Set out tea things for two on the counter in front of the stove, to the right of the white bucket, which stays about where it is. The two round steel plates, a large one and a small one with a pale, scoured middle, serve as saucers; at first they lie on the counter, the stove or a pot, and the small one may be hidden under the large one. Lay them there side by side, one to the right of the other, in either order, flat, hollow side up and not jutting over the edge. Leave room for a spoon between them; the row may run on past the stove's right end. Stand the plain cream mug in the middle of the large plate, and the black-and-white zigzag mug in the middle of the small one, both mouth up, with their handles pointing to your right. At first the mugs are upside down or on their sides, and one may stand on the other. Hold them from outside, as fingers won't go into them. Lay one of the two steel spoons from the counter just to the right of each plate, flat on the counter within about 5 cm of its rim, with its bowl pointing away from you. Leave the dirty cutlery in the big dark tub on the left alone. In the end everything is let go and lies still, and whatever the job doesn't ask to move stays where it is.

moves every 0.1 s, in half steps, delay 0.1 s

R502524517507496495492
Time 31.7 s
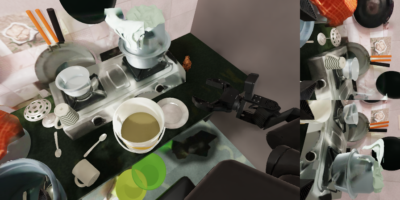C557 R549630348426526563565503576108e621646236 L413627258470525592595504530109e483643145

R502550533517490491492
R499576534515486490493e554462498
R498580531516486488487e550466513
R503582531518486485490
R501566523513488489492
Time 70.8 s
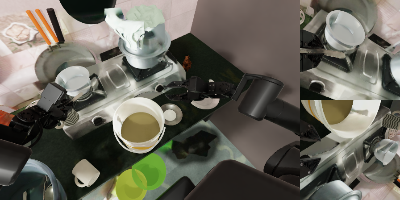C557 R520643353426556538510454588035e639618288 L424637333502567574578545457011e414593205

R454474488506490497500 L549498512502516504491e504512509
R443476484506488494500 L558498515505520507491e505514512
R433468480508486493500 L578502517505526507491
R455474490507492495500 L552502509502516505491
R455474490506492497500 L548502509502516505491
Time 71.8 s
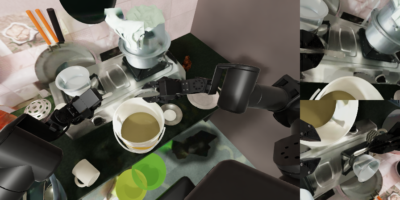C557 R495634344426560529491448585035e619614312 L449638338517565574557555439010e415595211

R439476482506488497500 L560500511503522506491
R451478488505492498500 L544498511502516505491e508510518
R475488495 L538498510502514505491e506510517
R490492501 L535498508502514504491
R500496504 L531498506502512504491
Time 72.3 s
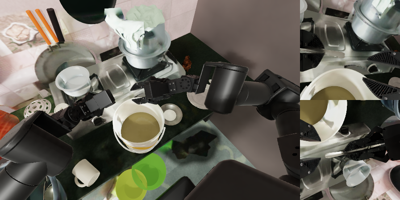C557 R486631340425561526485446583035e609614317 L461638340525565572544559432010e416596215

R500498504 L522498506501510503491
R500498504 L519496506501508503491
R500498504 L515496506501506503491
R500498504 L516496504501506503491
R501498503 L515496506502506504491
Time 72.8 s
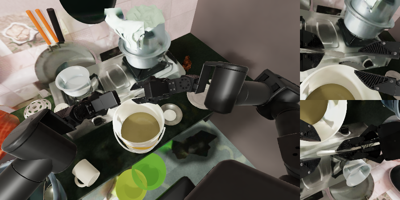C557 R486631341425561526485446583035e609613318 L465638341528565571538560430010e417596217

R501498503 L515496506502506504491
R500498504e502488504 L514496503
R501498503e502488504 L508496502
R502498508 L503496502
R502500505 L502496504
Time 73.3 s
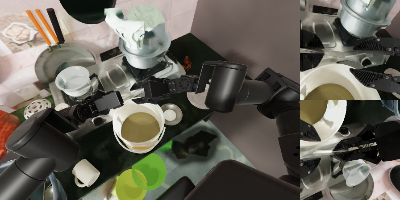C557 R485631340425561526485446583035e609612318 L467638341529565570536561429010e417596218

R502500505 L502496504
R502498505 L503496502
R502498505 L502496501
R502498505
R502500505
R502500505
R502500504
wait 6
R483514509501496498500
R470524513502494497500
R470528513500496496500
R473520508
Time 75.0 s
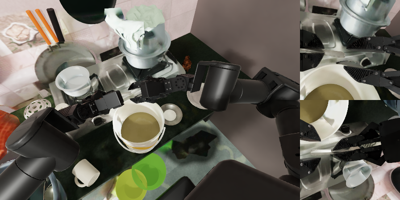C557 R482634343426562525482445582035e608612319 L467637342529565570536561429010e417596218

R477516508501496498500
R481514505
R485510505
R486508504
R487506502
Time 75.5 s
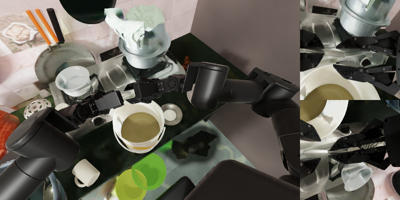C557 R478638345426562524480445581035e604613320 L467637342529565570536561429010e417596218

R489506503
R489506503
R489506503
R492502502500498500466
R495498502500498500466
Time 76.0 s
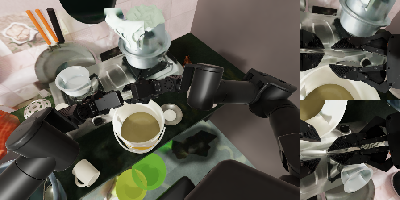C557 R476639345426563524480445581030e603614320 L467637342529565570536561429010e417596218

R499498502500500500475
R500500500500500500492
R500500500500500500492
R500500500500500500492
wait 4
L500500500500502500527
L500500500500502500527
L498502499500500500523
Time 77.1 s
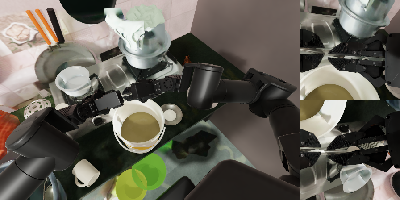C557 R475639345425562523479445581009e603614320 L467637342530564570535561429028e417596218

L498504499498500499509
L498504499
L499504497
L501504498
hold
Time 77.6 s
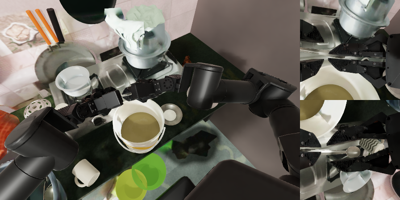C557 R475639345425562523479445581010e604614320 L467637342530564570535561429036e417595217

hold
L501504498
R514510515498504499491 L489482480500496500500
R531520531497506501491 L476462461501492498500
R534522538497508501491 L471454463503492499500
R550508529493514501491 L468464479504486498509
R564492518489520503491 L466472490505478496509
R571482520491522504491 L465474492505476496507
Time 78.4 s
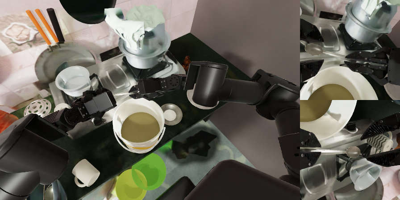C557 R486642351427563527488450586010e611614317 L460629336523562575545561435042e415594211

R572492515491522504491 L467480488506476494509
R574500515491524504491 L465482489506474494507
R572504511489522503491 L467488488504476493505
R570510510489522503491 L473490487504478493509
R572516511491522504491 L469496485506476494508
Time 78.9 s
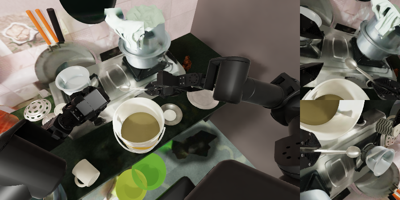C557 R503641354431563535507458591010e622615309 L453625333510558581561561449052e415596209

R569520507489522503491e537524455 L470498483506476494506e504536493
R569526505489522503491e532530452 L472506480505476491509e508544491
R566532501488522505491 L478508478506476490508
R566536501489522503491 L478510478505478491506
R564540500489522503491 L481514477507480492510
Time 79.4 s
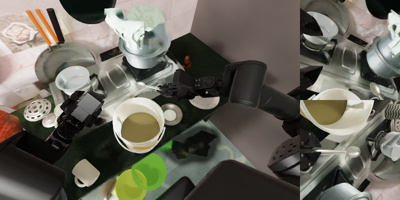C557 R518646356435564541524466591010e630619299 L446625329496554584573559465064e416604207

R563542499489522503491 L480520475507478492508
R561546498489524503491 L482526471505478491506
R558548499489524503491 L483526470508478491510
R557552498488522505491e522516441 L484530468508478491509e509534468
R557552500489522503491e523510444 L485536466506478490506e508526465
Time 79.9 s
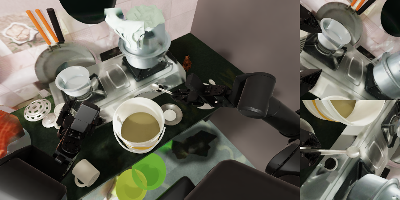C557 R532657356442566547542475587010e634628285 L441629323483548586582556485076e420615203

R557558500489524503491 L480538463507478492510
R554560498489524503491 L486544460508478491509
R551560499489522503491 L489548459506478490507
R550560501489522503491 L490552457506478490511
R549562503488524505491 L490554453508478491509e519528442
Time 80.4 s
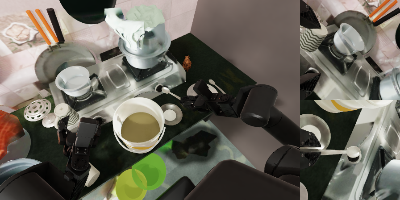C557 R546672356450569552561485578010e636633271 L436639314468543585587548509090e424625192

R545560502489524503491 L493556452507480492507e519524442
R542562503489524503491 L495560451507478492511
R537564503486524504491 L499564449508478491509
R535562504487522502491 L501562450506480490507
R528556507489522503491 L504564449505480491507
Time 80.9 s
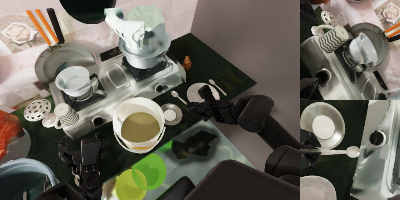C557 R557687357459574554576494565010e633639261 L434651303454538580586540530105e431632178

R527556509491522504491 L506564448508480491500
R525556509491522504491 L509570448506480490500
R513534505494512503491 L507570447505480491500
R502510504 L512568447506478490500
R500498504 L515568446506478490500e553526459
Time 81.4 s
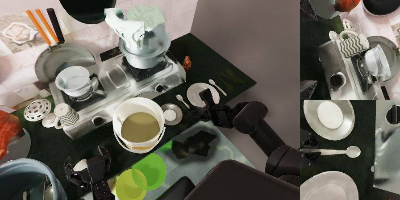C557 R561698358464576554584500555010e628643258 L434664291442534574581531550108e440637167

R501498503 L515568449506480490500
R501498503 L516568447506478490500
R501498503 L517564450507478492500
R501498503 L521564450508478491500
R501498503 L521560450508478491500
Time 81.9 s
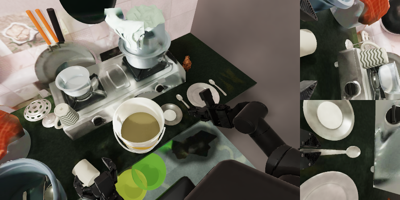C557 R561697358464576554584500555010e628643258 L437677280431533565572521566108e451642160

L521554455505482491500e567522476
L515536469501488494500e552514481
L510530474502488497500
L507522479504488498500
L513528477502490497500
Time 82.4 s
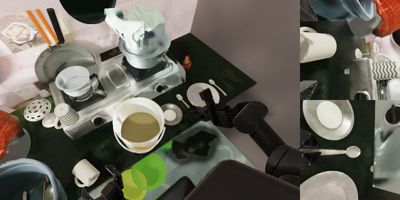C557 R561697358464576554584500555010e628643258 L440686272425533557563514576108e463646156

L510520483502492497500
L509518484502494497500e536506489
L507512488e538506489
L505514487501494498500
L502512488501494498500
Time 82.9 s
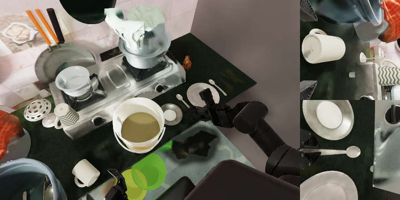C557 R561697358464576554584500555010e628643258 L442690268422534553559511580108e470648154

L504510489501494498500
L506510490
L506508494
L502504497e514500496
Le514502496
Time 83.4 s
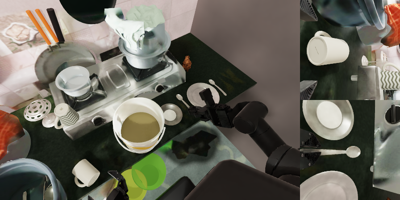C557 R561697358464576554584500555010e628643258 L443692267421534551557510582108e473648154

hold
hold
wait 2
R499520502 L479508513501500498500
R499538502498502499491 L456518528
R497544494 L439516534503498499500
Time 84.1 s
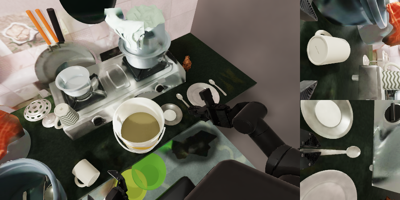C557 R562700359465576555584499554010e628643258 L439694269421535551557509582108e474649155

R496532495 L441516535504500500500
R498516496 L448514530
R498508495 L456514525
R499504497497500501517 L460512526e501512523
R499504497497500501517 L461512524e503512523
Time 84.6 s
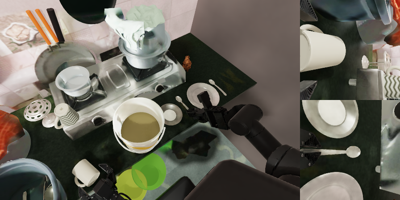C557 R561704359466577554584500554011e628643258 L428698276422534552557507582108e471651161

R499502497499500502515 L475508511500498500460
R499502497500500500507 L489502503500498500460
R500504496 L499500502501500498460
R500504496 L499500502500500500460
R498504495 L499498502500500500460
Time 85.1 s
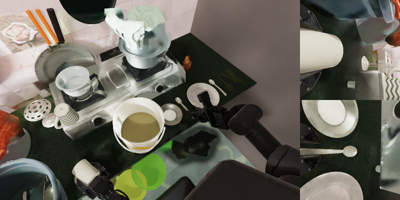C557 R561704359466576554584500554026e627643258 L425699278421534551557507582076e471652163

R498502495 L499498502500500500460
R498502496 L499500502500500500460
R504490489
R510480483
R513478482
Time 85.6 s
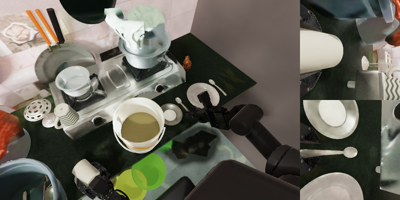C557 R562702357465577554584500554026e628643257 L425699278422535551557507582076e471652163

R512484484
R509488484
R507490488
R506492490
R506492490
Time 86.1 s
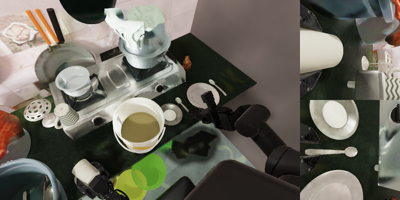C557 R564698355465577554584500554026e629642254 L425699278421534551557507582076e471652163

R504492489
R504492489
R504496493
R503500495
R500502496
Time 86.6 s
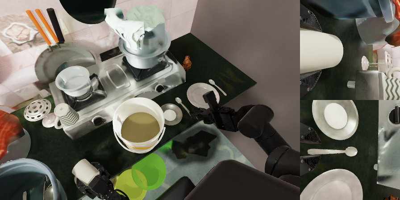C557 R565696354466577554584500554026e630642253 L425699278421534551557507582076e471652163

R500502496
R500502496
R500502496
R500502496
R500502496
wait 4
R482460492493498505508 L500468500
R463422484486498508508 L500436500
R452390500490498510514 L511412513508510498490
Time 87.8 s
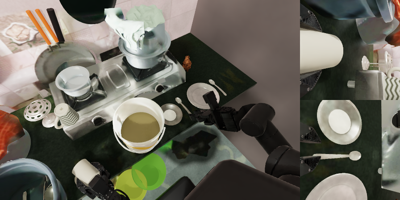C557 R562691349463580547583506555031e628642257 L425694278422536551557507582076e469651162

R448388503491500511510e463512598 L525410525512520495490
R451390505490500510516 L538416535516528493490
R450394490482498511512e572414608 L542416540518532492490e476478473
R438384483476498514519e589384615 L542416540517532491490e476478477
R441392478473498510514e575378611 L540414539518532489490
